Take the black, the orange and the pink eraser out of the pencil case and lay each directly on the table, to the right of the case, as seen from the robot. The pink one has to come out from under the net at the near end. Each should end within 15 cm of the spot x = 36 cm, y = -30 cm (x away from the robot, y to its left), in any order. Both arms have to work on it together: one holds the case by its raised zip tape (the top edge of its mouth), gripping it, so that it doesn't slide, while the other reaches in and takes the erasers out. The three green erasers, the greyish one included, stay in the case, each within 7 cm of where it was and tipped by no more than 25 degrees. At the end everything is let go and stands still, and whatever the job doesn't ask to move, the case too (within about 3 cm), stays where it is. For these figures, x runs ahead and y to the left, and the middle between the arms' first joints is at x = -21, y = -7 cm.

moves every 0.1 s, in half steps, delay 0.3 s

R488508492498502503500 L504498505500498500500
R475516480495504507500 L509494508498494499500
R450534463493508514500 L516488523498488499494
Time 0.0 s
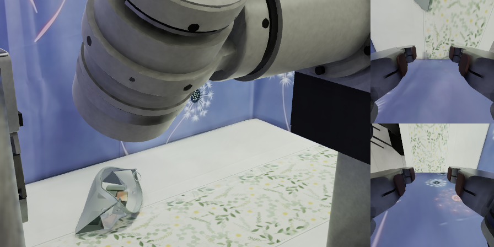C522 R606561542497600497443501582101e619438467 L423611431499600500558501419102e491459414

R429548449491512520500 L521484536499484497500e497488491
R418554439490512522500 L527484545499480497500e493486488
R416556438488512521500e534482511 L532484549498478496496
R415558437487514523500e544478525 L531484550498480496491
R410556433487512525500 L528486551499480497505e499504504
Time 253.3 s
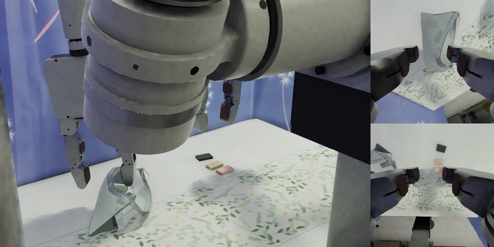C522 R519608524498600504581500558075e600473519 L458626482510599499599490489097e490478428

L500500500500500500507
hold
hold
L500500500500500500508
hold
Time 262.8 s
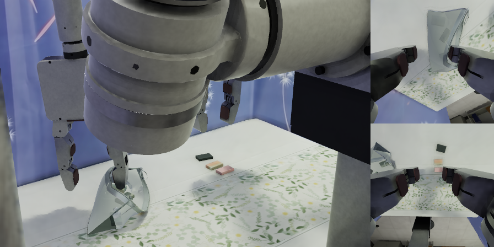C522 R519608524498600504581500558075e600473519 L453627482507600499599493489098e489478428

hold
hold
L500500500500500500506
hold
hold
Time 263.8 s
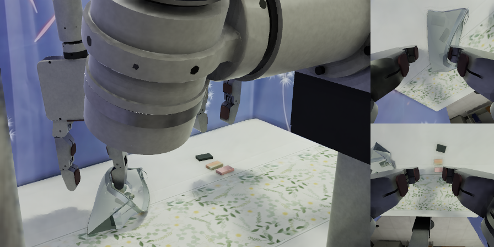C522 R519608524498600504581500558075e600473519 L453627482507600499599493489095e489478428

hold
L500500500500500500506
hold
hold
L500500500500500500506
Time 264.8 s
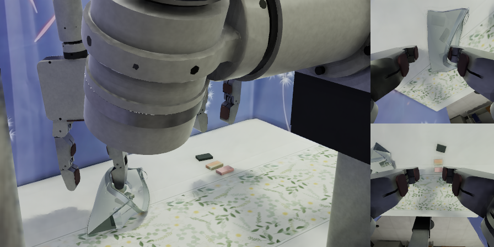C522 R519608524498600504581500558075e600473519 L453627482507600499599493489098e489478428

L500500500500500500505
hold
hold
hold
hold
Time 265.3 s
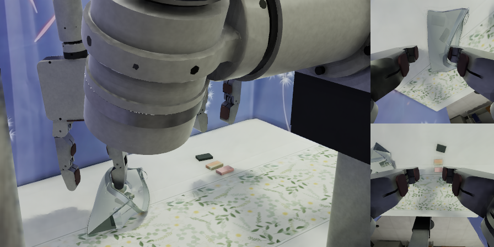C522 R519608524498600504581500558075e600473519 L453627482507600499599493489096e489478428

hold
hold
hold
hold
hold
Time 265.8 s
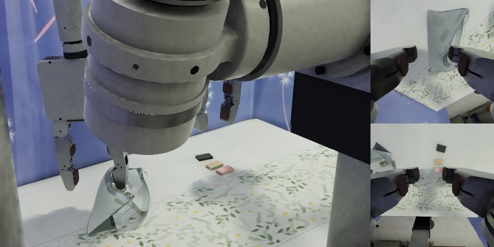C522 R519608524498600504581500558075e600473519 L453627482507600499599493489097e489478428

hold
hold
hold
hold
L500500500500500500505
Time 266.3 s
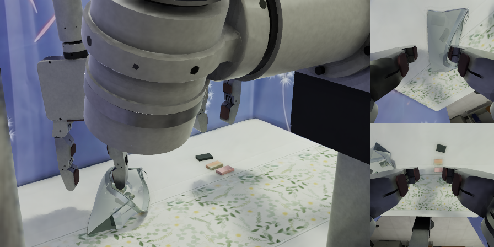C522 R519608524498600504581500558075e600473519 L453627482507600499599493489099e489478428

hold
hold
L500500500500500500505
hold
hold
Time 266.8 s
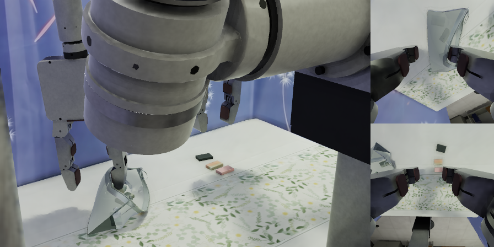C522 R519608524498600504581500558075e600473519 L453627482507600499599493489096e489478428

L500500500500500500507
hold
hold
L500500500500500500506
hold
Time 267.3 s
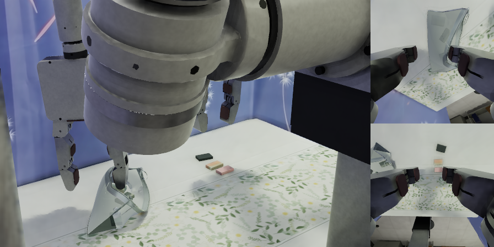C522 R519608524498600504581500558075e600473519 L453627482507600499599493489097e489478428

hold
L500500500500500500506
hold
hold
L500500500500500500507
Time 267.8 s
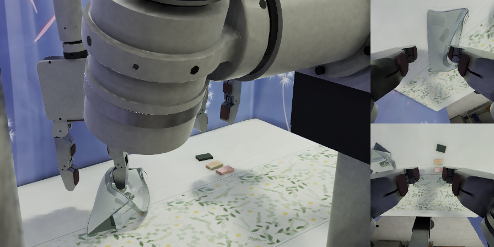C522 R519608524498600504581500558075e600473519 L453627482507600499599493489100e489478428

hold
hold
L500500500500500500507
hold
hold
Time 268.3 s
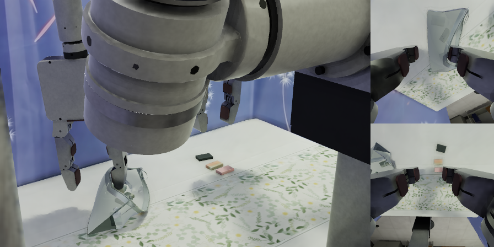C522 R519608524498600504581500558075e600473519 L453627482507600499599493489096e489478428

L500500500500500500507
hold
hold
L500500500500500500508
hold
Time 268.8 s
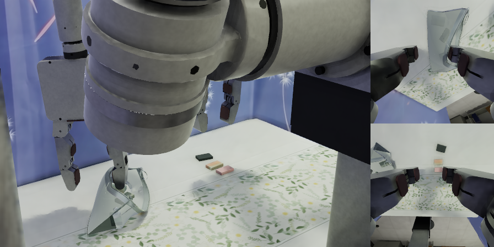C522 R519608524498600504581500558075e600473519 L453627482507600499599493489094e489478428

hold
L500500500500500500507
hold
hold
L502500501500500500505
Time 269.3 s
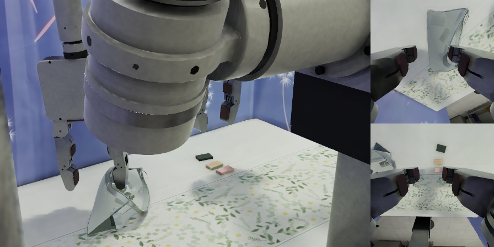C522 R519608524498600504581500558075e600473519 L453627482507600499599493489098e489478428

hold
hold
L500500500500500500505
hold
hold
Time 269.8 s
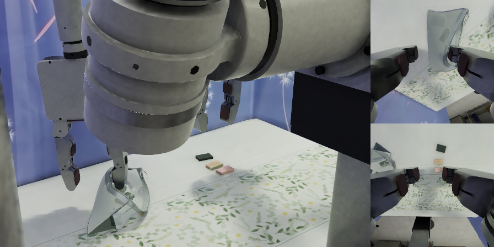C522 R519608524498600504581500558075e600473519 L453627482507600499599493489098e489478428

L500500500500500500506
hold
hold
L500500500500500500505
hold
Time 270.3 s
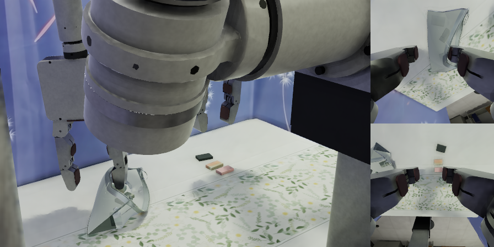C522 R519608524498600504581500558075e600473519 L453627482507600499599493489096e489478428

hold
L500500500500500500505
hold
L500500500500500500505
L500500500500500500505
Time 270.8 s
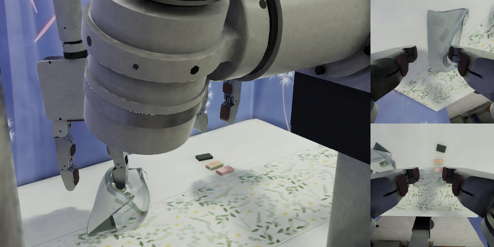C522 R519608524498600504581500558075e600473519 L453627482507600499599493489097e489478428

hold
L500500500500500500505
hold
hold
L500500500500500500505
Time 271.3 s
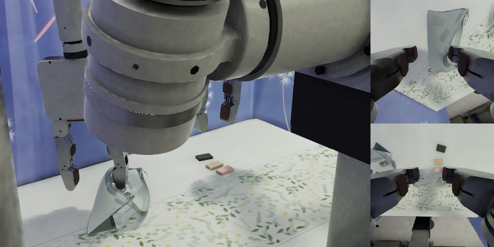C522 R519608524498600504581500558075e600473519 L453627482507600499599493489100e489478428

hold
hold
L500500500500500500506
hold
hold
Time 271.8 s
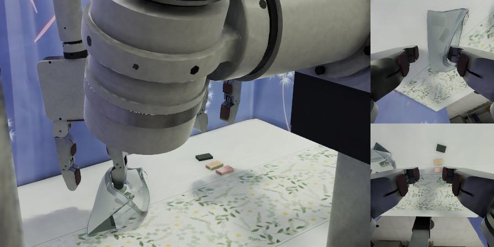C522 R519608524498600504581500558075e600473519 L453627482507600499599493489096e489478428

L500500500500500500507
hold
hold
L500500500500500500507
hold
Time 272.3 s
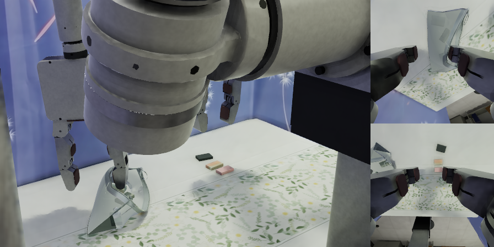C522 R519608524498600504581500558075e600473519 L453627482507600499599493489096e489478428

L510500500
L523500499501500498507
L524496497
L521490497499500497500
L512480501499500497508
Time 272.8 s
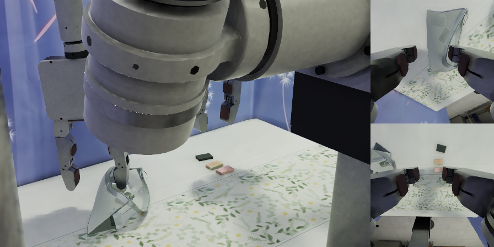C522 R519608524498600504581500558075e600473519 L454627481507600499599493489099e490478428

L502472501
L499480502
L500494500500500500507
hold
hold
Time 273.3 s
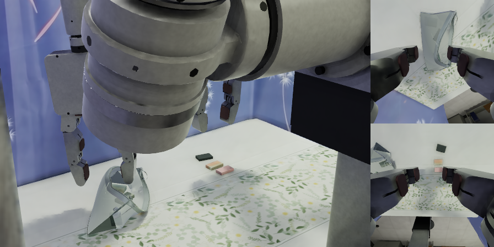C522 R519608524498600504581500558075e600473519 L458623481509600499599491489097e492476427

L500500500500500500505
hold
hold
hold
hold
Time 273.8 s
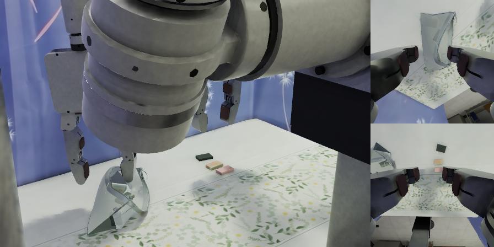C522 R519608524498600504581500558075e600473519 L458623481509600499599491489096e492475426

L500500500500500500505
hold
hold
L500500500500500500507
hold
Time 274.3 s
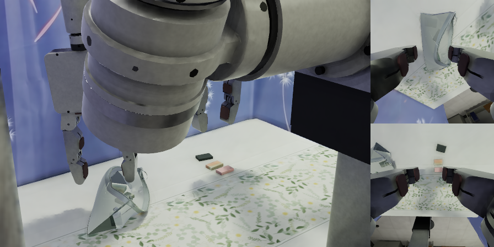C522 R519608524498600504581500558075e600473519 L458623481509600499599491489096e492475426

hold
L500500500500500500507
hold
hold
L500500500500500500508
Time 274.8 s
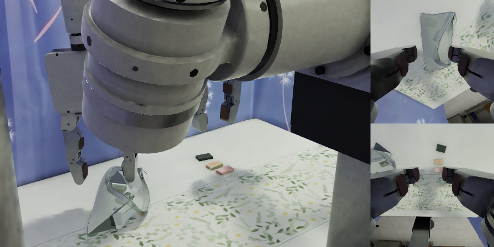C522 R519608524498600504581500558075e600473519 L458623481509600499599491489099e492475426

hold
hold
L500500500500500500508
hold
hold
